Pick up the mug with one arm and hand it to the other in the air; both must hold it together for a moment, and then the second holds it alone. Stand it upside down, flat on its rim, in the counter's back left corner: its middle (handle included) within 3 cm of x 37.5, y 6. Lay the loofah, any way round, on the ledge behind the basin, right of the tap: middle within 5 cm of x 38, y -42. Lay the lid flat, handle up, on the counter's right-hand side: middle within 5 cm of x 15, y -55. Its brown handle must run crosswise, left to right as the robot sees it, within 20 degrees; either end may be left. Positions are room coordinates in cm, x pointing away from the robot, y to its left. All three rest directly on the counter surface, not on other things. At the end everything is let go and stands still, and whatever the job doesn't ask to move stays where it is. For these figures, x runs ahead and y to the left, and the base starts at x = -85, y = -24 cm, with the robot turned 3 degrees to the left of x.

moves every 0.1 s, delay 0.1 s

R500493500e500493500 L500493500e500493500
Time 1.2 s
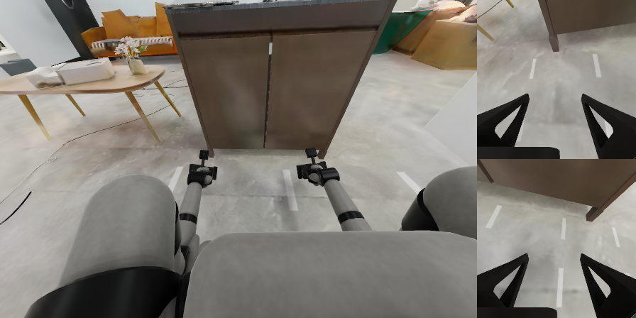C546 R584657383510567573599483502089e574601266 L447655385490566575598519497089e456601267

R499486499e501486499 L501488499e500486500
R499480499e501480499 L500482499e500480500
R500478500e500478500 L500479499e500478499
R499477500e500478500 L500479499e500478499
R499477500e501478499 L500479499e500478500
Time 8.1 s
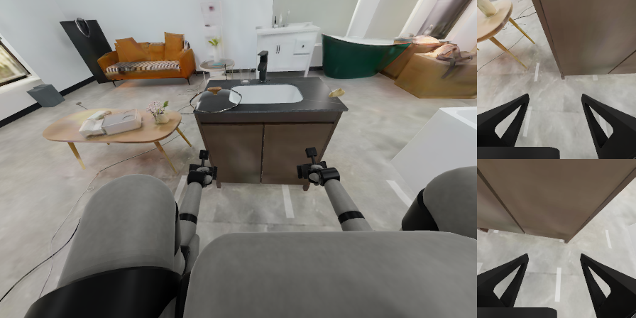C546 R584656383510567574599483502089e574601266 L447655385490566574598519497089e456601267

R500492500e500492500 L500492500e500492500
R499485500e500485500 L500485500e500485500
R500480500e500480500 L500480500e500479500
R500478500e500478500 L500478500e500478500
R499478500e500478500 L500478500e500478500
R500479499e500478500 L500478500e500478500
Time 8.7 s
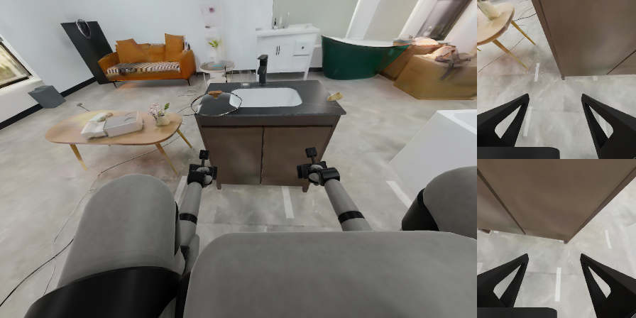C546 R584656383510567574599483502089e574602266 L447655385490566574598519497089e456602267

R500478499e500478500 L500478500e500477500
R500478500e500478500 L499478500e500477500
R500478500e500478500 L500478500e500478500
R500478500e500478500 L500478500e500478500
R500479499e500478500 L499478500e500478500
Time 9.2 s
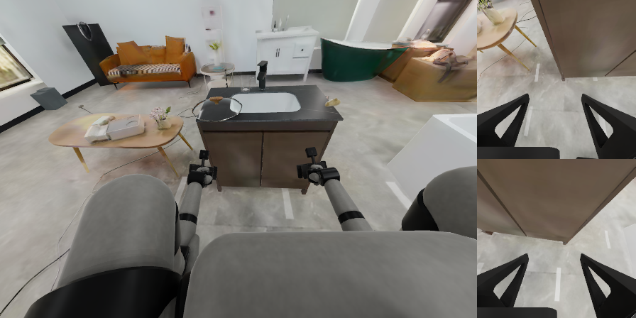C546 R584656383510567574599483502089e574602266 L447655385490566574598519497089e456602267

R500479500e500478500 L500478500e500478500
R500478500e500478500 L500478501e500478500
R500478500e500478500 L500478501e500477500
R500479499e500478500 L500478500e500477500
R500479499e500478500 L500478499e500478500
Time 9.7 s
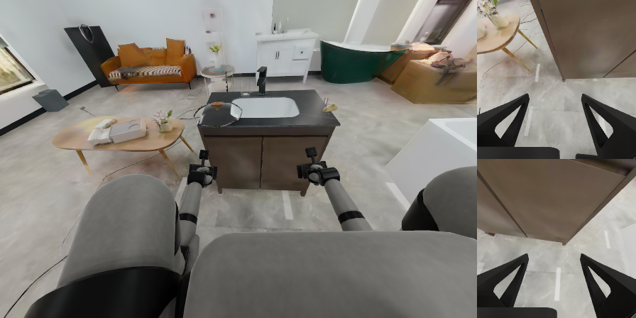C546 R584656383510567574599483502089e574602266 L447655385490566574598519497089e456602267

R500479499e500478500 L500479499e500478500
R500478500e500478500 L500478500e500478500
R500478500e500478500 L500478500e500478500
R500478500e500478500 L500478500e500478500
R500478500e500478500 L500478500e500477500
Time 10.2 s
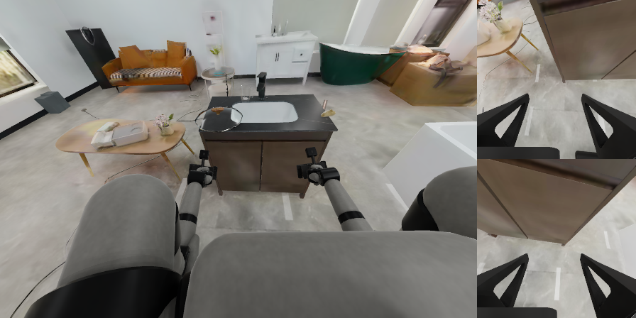C546 R584656383510567574599483502089e574602266 L447655385490566575598519497089e456603267

R500481500e500480500 L500481500e500480500
R500488500e500487500 L500488500e500487500
R500495500e500494500 L500494500e500494500
Re500498500 Le500498500
Re500499500 Le500499500
